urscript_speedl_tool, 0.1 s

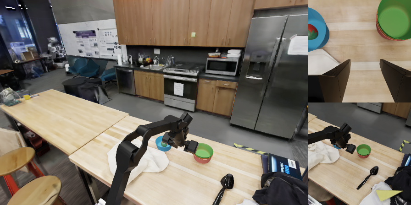R 120 604 635, 20 93 31, 84 0 -54, 47. Camera 723, -2 44 90, 100 5 0

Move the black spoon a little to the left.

speedl(in_tool([-0.081, 0.263, -0.010, -0.11, -0.17, 0.21]), a=5)
rq_move(125)
